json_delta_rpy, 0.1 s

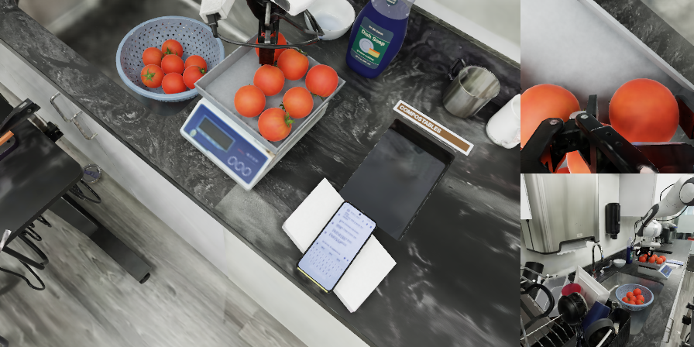R 573 -425 106, 8 0 -100, 82 57 6, 73. Camera 135 -717 672, 35 22 -91, 63 -78 6

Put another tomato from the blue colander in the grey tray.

{}
